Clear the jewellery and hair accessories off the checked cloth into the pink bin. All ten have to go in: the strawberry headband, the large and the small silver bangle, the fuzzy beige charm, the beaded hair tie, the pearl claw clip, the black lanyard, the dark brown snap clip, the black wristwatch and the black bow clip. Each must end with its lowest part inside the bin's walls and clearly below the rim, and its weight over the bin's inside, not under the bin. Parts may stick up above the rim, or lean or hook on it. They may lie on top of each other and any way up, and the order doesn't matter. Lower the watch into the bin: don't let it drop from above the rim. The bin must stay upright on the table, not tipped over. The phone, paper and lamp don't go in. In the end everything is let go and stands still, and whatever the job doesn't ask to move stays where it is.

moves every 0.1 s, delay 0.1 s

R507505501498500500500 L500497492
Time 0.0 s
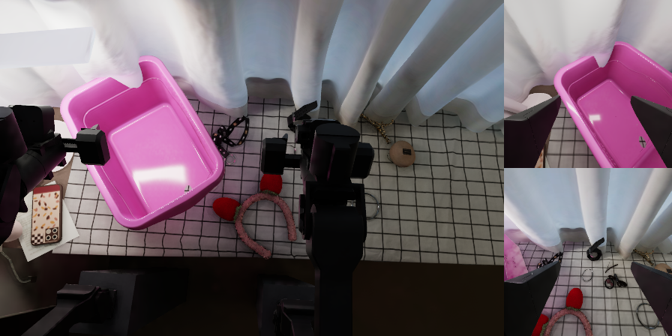C574 R529650309503567574600502494087 L415650315504566575600500494086

R515510503495501500500 L499495483499500500500
R532521506490502500500 L498490467498500500500
R546530509487502500500 L497486455
R556538510485502500500 L498483449498500500500
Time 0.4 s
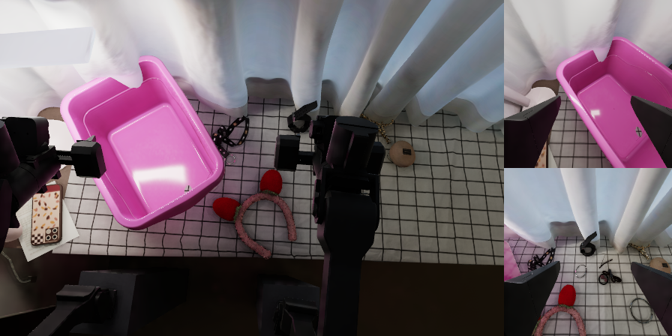C574 R539656311504574567600502491087 L415648306504568573600500494086

R559539510484502500500 L498483448
R560540510484502501500 L497483448
R560539511485502501500 L497484449499500499500
R560540511486501501500 L497484451
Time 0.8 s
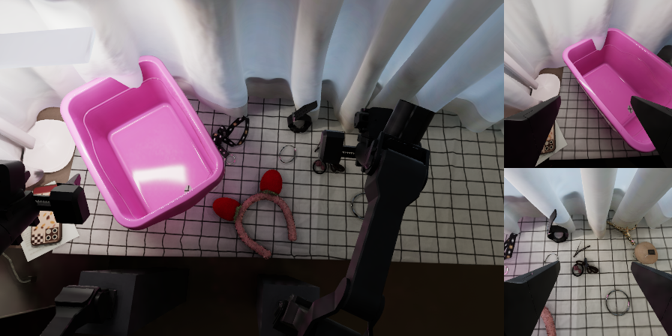C574 R559670314505586551599502488087 L414642288504569572600500494086

R560540510487501501500 L497485453
R561539509488501501500 L498489466
R560539510489501501500 L499492478
R553534508491501500500 L500496490
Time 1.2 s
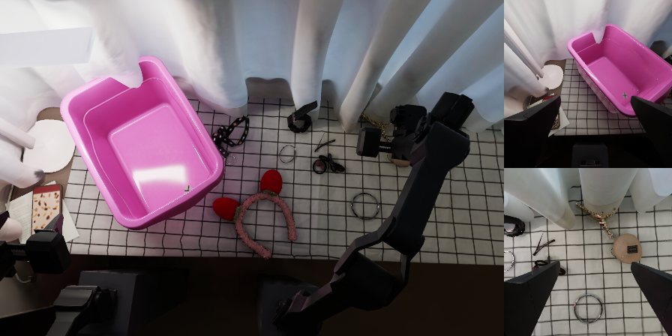C574 R586689318502595532599502486087 L413635269504568573600500495086

R546529507493501499500 L500498497
R531520505496500499500
R520512503
R508505502
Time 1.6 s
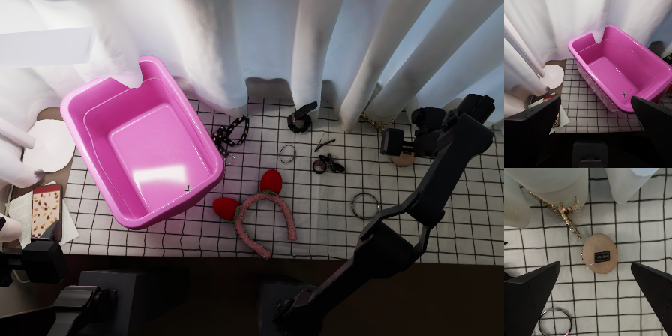C574 R602700320503597524599501485087 L413634267504568573600500494086

R503501501
hold
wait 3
R502513502
R504528504
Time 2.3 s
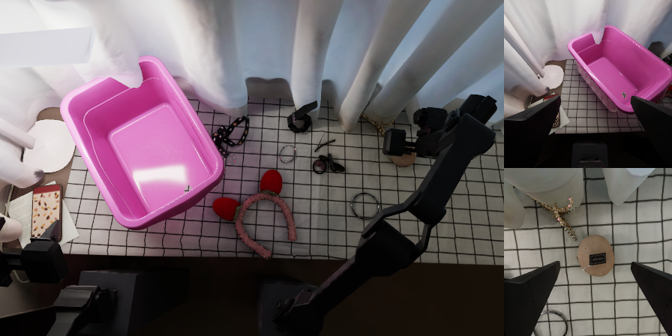C574 R603702320503597524599500485087 L413634267504568573600500494086

R503532504
R501528504
R500518503
R501513502
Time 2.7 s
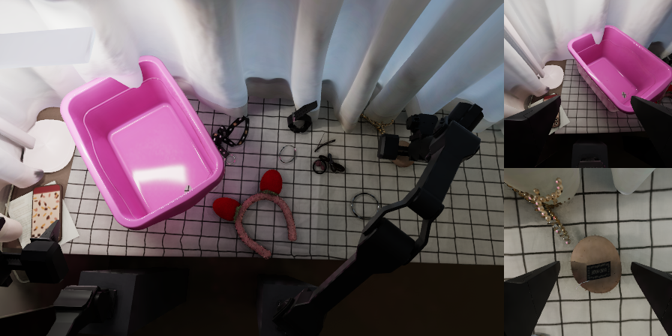C574 R604713321503597524599501486087 L413634267504568573600500494086

R500507501500500500460
R500503500500500500460
R500501500500501500460
R500500500500500500460
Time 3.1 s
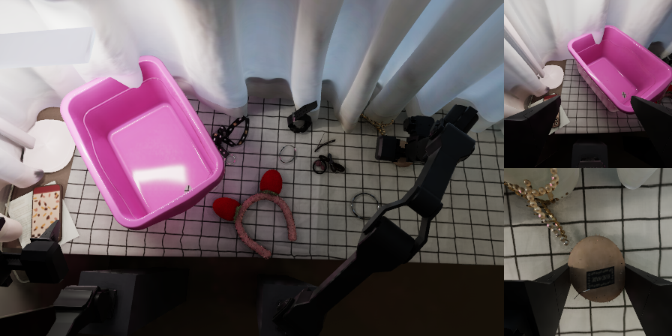C574 R604715322503597524599501486052 L413634267504568573600500494086

R500500500500500500460
R501500500500500500460
R500500500500500500460
hold
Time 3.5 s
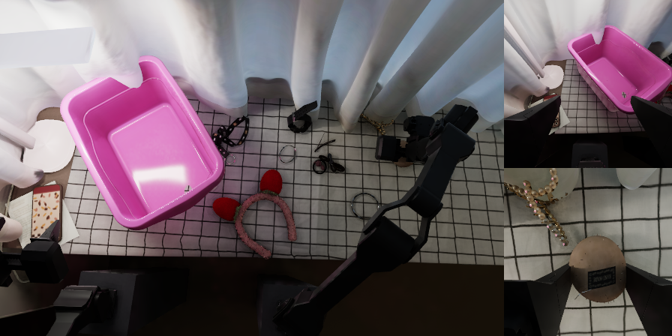C574 R604715322503597524599501485050 L413634267504568573600500494086

R497495499500499500490
R496487498500497500490
R486475495501493500490
R476466493501490499490
R459462494501486499490
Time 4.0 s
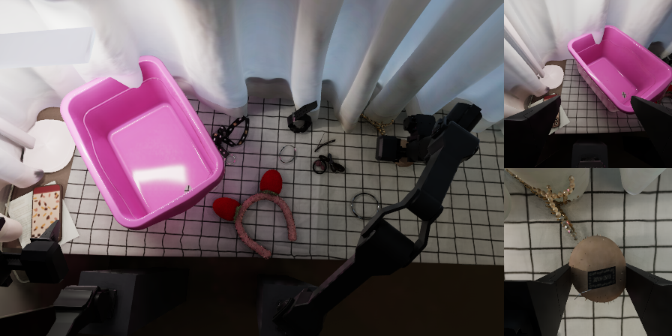C574 R601709320502597524600501491050 L413634267504568573600500494086

R446462495500484499490
R437465497500482499490
R436467498500482499490
R434471499499483499490
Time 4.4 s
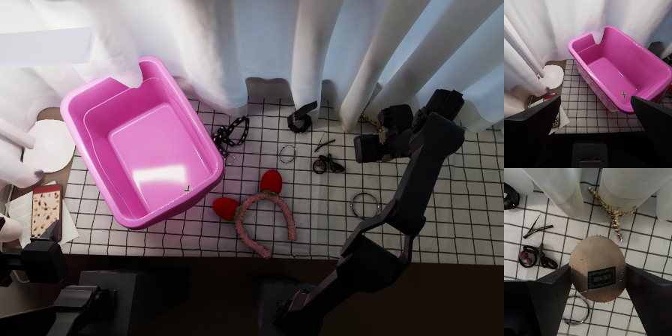C574 R580693319497597525599499514050 L413634267504568573600500494086

R433471499500483499490
R433473499501483499490
R433474499501483499490
R432475499501482499490
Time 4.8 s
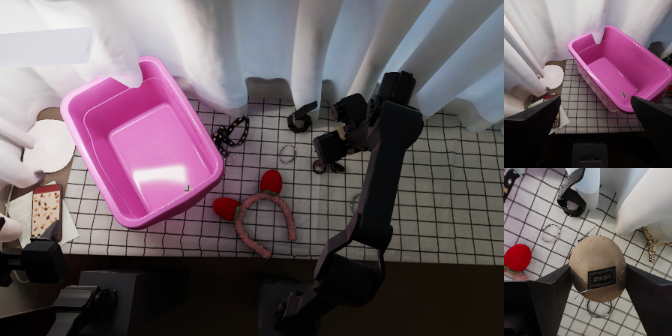C574 R553681319493597524593498537050 L413634267504568573600500494086

R432476499502482499490
R432476499503483499490
R432477499504483499490
R431478499505483499490
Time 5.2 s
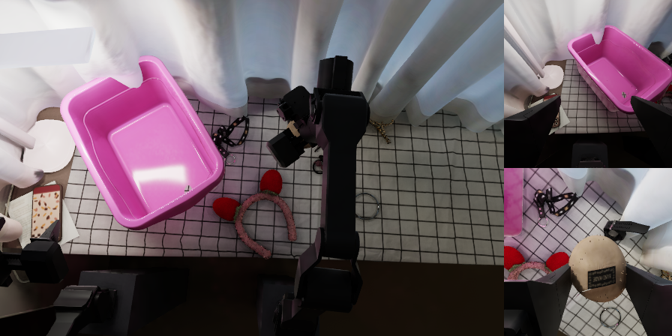C574 R526672320488596525580495559050 L413634267504568573600500494086

R431479499505483499490
R431481500505483499490
R430483500506482499490
R429488500506482500490
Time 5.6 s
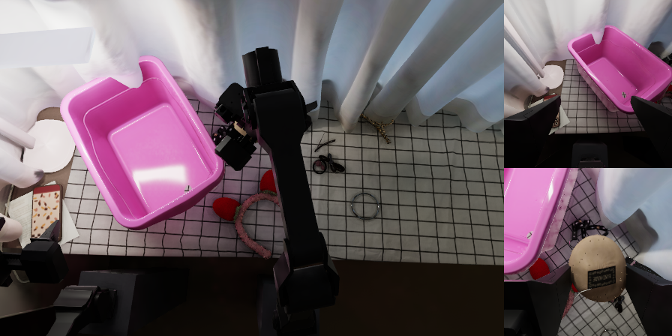C574 R497664320482594528563489577050 L413634267504568573600500494086

R429491500506482501490
R429500502506482502490
R429507504505482502490
R432520507504482503490
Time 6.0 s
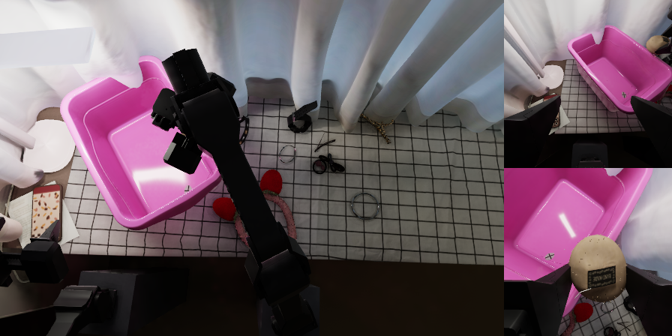C574 R472661320475592531545483588050 L413634267504568573600500494086

R436529508503482503490
R441538510502483504490
R444542510502483505490
R448546512501484507490
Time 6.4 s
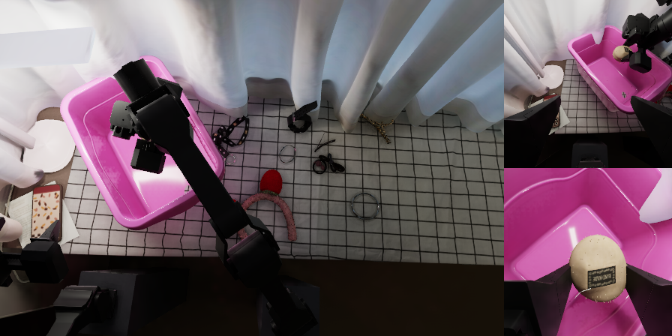C574 R446673323464589527523481595050 L413634267504568573600500494086

R451550513501485508490
R457551513500488508490
R462551512499489509490
R472543509500492507490
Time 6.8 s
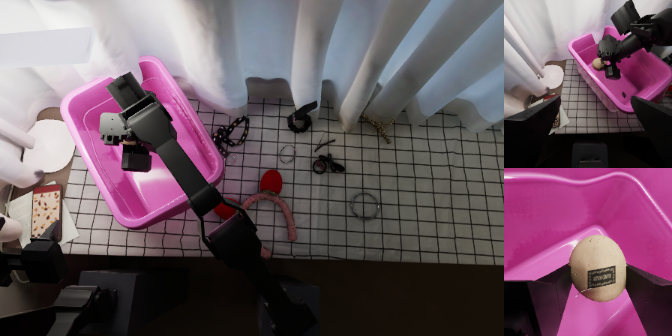C574 R425696328448584517504482598050 L413634267504568573600500494086

R480535507501495504490
R487523504501498502535
R492515502501499501535
R497507501501499500532
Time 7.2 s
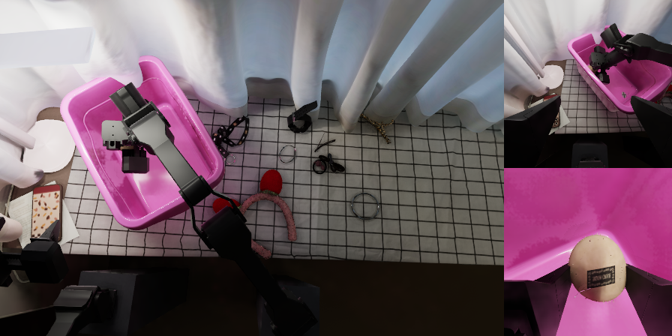C574 R417709330443581515499482598062 L413634267504568573600500494086

R499502501500500500512
hold
hold
hold
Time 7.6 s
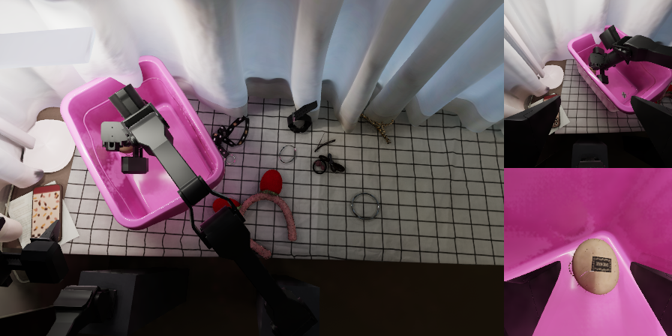C574 R416710330442580515498481598085 L413634267504568573600500494086

hold
R504493498
R508485496499501501500
R519468489499504499500
R528456483499507497500
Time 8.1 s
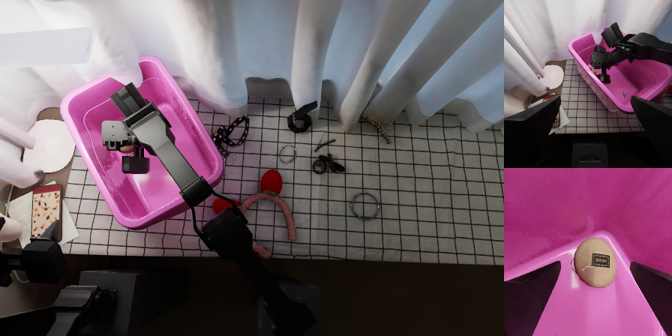C574 R419706329443580515500482598085 L413634267504568573600500494086

R539450479500512495500
R544450477500515494500
R551455477498517496500
R555457479497518498500
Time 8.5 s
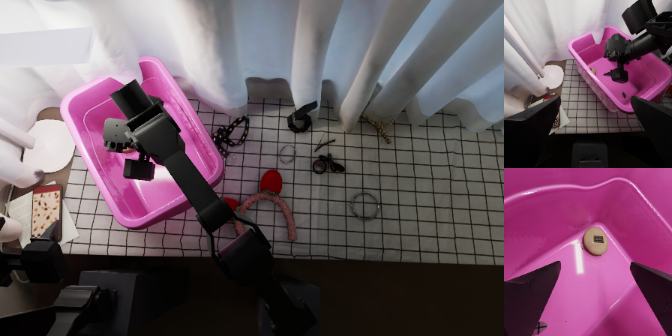C574 R434685321451584524515481597085 L413634267504568573600500494086

R558463479496519500500
R560466479495521501500
R565473480492522502500
R568480481490523503500
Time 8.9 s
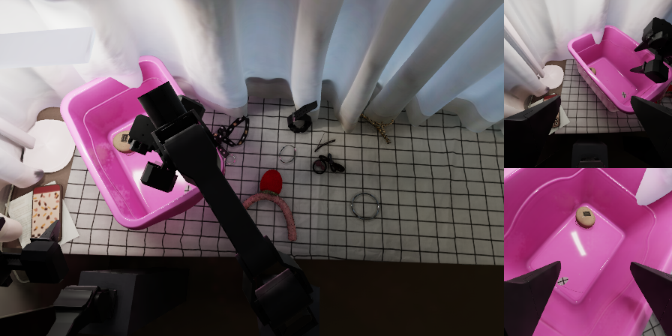C574 R458669313460586531541486590085 L413634267504568573600500494086

R571490483489525505500
R571496483488526506500
R572505484487526505500
R572511484488526504500
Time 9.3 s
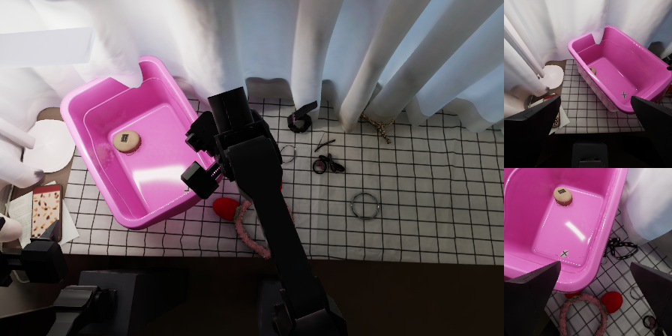C574 R486665306466588532571502571085 L413634267504568573600500494086

R570520485489527502500
R568525486490527500500
R566530486490526499500
R566533486491525498500
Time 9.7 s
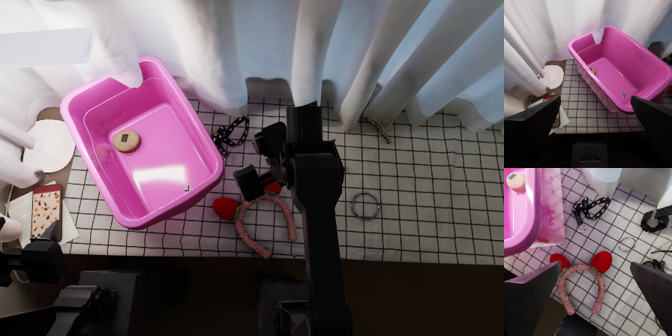C574 R514672300475592529591512539085 L413634267504568573600500494086

R566535487492525497500
R565535487492526497500
R564536487493526497500
R564537486493525497500
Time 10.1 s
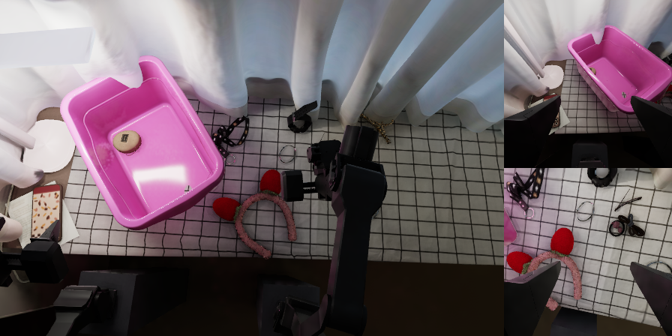C574 R540686294489596525599511503085 L413634267504568573600500494086

R564538485493525496500
R562538485493525496500
R554533488495522497500
R547528489496519497500
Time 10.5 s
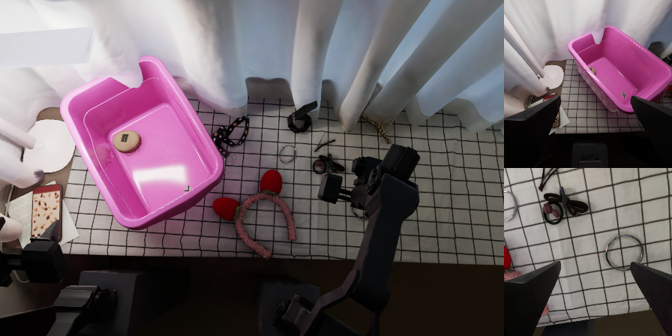C574 R562699289500598518596505473085 L413634267504568573600500494086

R531519493498513498500
R520512495499508499500
R509505497499503500500
R503502499
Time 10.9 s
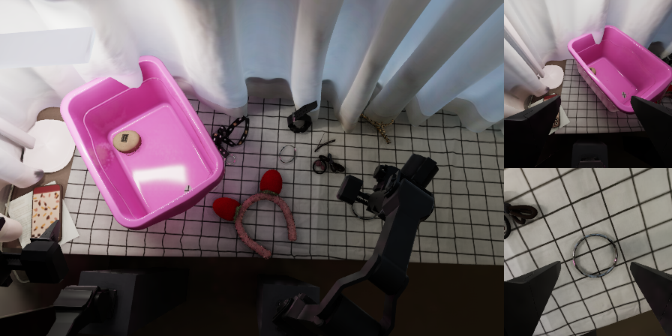C574 R576708285506599513589501454085 L413634267504568573600500494086

hold
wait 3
R499509501
R498518502
R499521501
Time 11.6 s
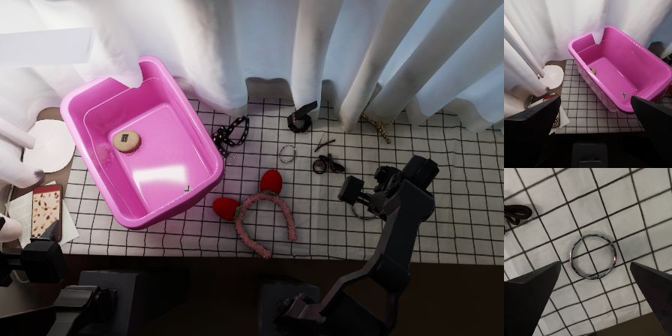C574 R576710285506599513589501454085 L413634267504568573600500494086

R500517501
R500512501
R501509500
R501505500500501500460
